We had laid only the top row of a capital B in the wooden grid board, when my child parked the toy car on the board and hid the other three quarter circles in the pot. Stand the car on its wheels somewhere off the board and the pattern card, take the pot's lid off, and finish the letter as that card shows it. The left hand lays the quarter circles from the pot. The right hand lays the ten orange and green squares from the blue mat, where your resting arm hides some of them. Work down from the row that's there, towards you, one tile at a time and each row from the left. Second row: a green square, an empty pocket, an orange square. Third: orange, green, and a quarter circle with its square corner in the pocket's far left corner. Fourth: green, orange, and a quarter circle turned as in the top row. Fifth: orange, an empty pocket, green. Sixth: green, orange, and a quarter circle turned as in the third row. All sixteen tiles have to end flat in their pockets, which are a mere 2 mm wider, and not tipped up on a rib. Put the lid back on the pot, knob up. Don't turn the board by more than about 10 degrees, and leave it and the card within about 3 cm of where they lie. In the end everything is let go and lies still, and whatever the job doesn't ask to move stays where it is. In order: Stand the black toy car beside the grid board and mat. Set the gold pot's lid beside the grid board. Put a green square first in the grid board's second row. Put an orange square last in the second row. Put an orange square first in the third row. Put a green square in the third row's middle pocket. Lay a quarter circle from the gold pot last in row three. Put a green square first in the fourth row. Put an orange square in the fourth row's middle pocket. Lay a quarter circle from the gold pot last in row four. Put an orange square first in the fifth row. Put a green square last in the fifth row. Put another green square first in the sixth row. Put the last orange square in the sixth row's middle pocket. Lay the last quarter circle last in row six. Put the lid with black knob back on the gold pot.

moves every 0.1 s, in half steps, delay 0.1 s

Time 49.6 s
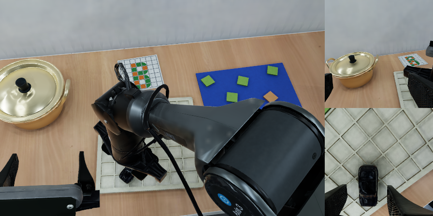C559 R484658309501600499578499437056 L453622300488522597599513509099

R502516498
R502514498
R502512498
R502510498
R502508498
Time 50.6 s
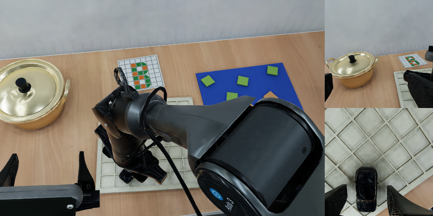C559 R485660308502600498578498438056 L453622300488522597599513509099

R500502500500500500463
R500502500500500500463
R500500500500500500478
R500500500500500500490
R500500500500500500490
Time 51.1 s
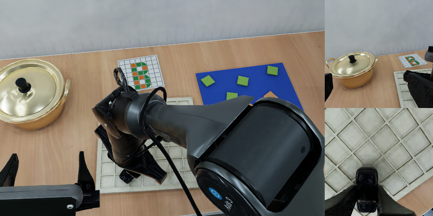C559 R485660308502600498579498438029 L453622300488522597599513509099

R500500500500500500490
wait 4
R496490503503500504490
R493480505505500507490
R498466502505500507490
R500454498
R529454497
R557456495
R563464496498500498490
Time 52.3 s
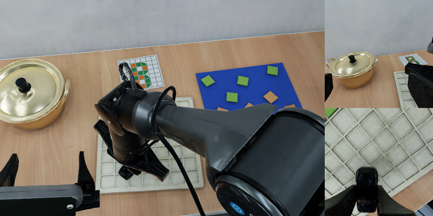C559 R486654309498600502579502439029 L453622300488522597599513509099

R575478493
R581488494
R585492494
R585492494
R587492494
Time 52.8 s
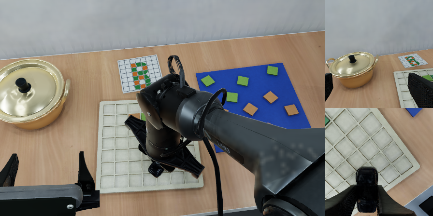C559 R501651308499600501579501439029 L453622300488522597599513509099

R585494494
R586496492498500500490
R586496492
R582496492
R582500492498500500490
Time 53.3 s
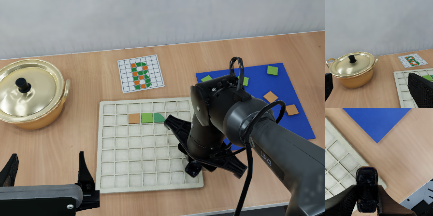C559 R519650308499600500579501438029 L453622300488522597599513509099

R584502492
R580502491
R553500494
R533514496500498500490
R521528496
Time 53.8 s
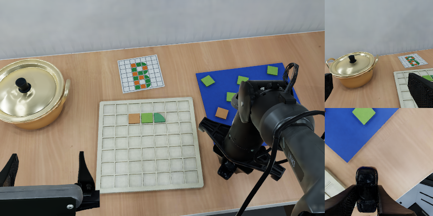C559 R534651307499600499579500439029 L453622300488522597599513509099

R518534498
R516532502500502498490
R514526504
R512520503
R510516501
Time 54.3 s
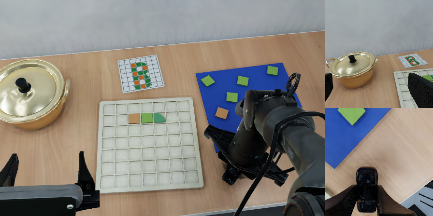C559 R537657306499600498579499439029 L453622300488522597599513509099

R508516501
R506516501
R506514501
R506512501
R504510500
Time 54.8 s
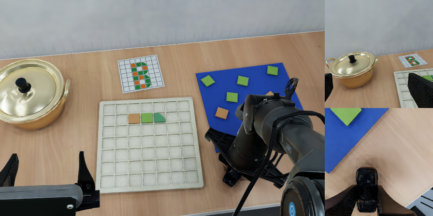C559 R538660307499600498579499438029 L453622300488522597599513509099

R504506500
R504504500
R504502500
hold
hold
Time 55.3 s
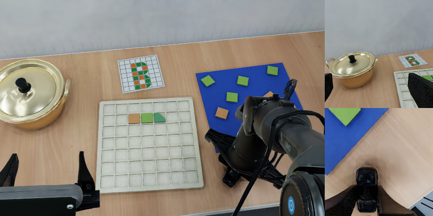C559 R538661307500600498579499438029 L453622300488522597599513509099

hold
hold
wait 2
R500500500500500500516
R500500500500500500515
R500500500500500500510
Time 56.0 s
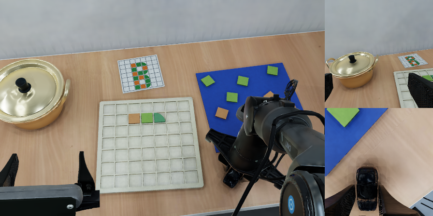C559 R538661307500600498579499438038 L453622300488522597599513509099

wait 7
R499490506506500501500
R501480512512500499500
R501462510510500499500
R499450508508500499500
R499450508 L499478510484500498460
